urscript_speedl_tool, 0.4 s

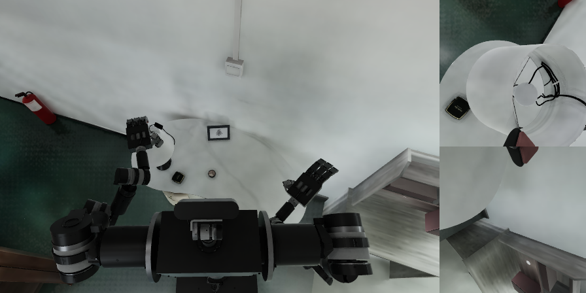R 438 1277 482, -1 33 94, 100 1 0, 117, tips -37 85 167, 69 210 227, 65 238 202, 64 257 170. L -381 1179 687, 59 45 67, 81 -34 -48, 114, tips -32 -93 162, 46 -216 211, 42 -242 186, 39 -258 152. Camera 1552, -1 88 48, 100 1 0

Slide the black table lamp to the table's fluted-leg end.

speedl(in_tool([0.000, 0.000, 0.000, 0.00, 0.00, 0.00]), a=5) # right
rq_move(0) # right
set_thumb([0.000, 0.000, 0.000]) # right
set_index([0.000, 0.000, 0.000]) # right
set_middle([0.000, 0.000, 0.000]) # right
set_ring([0.000, 0.000, 0.000]) # right
speedl(in_tool([-0.051, 0.002, 0.013, 0.00, 0.00, 0.00]), a=5) # left
rq_move(9) # left
set_thumb([0.000, 0.000, 0.000]) # left
set_index([0.025, -0.009, 0.004]) # left
set_middle([0.026, -0.009, 0.004]) # left
set_ring([0.022, -0.009, 0.003]) # left
